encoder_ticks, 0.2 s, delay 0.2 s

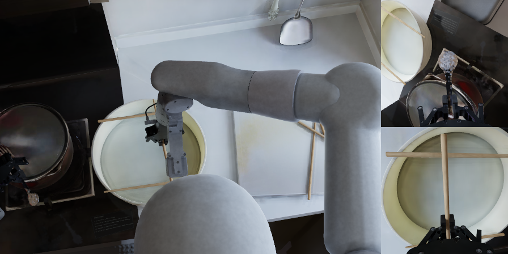R joints 104 9 -117 -79 7 -29 58, 420 38 131, -1 14 -99, -7 99 14, 5. L joints -131 84 134 -92 -17 -57 -72, 352 363 209, 8 -47 -88, -48 76 -45, 7. Camera -37 40 1196, 41 -6 -91, -15 -99 0
3230,2156,719,1150,2131,1720,2705,5,554,3005,3576,996,1859,1401,1234,7

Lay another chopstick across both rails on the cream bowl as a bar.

3174,2047,769,1260,2145,1769,2739,0,554,3005,3576,996,1859,1401,1234,0
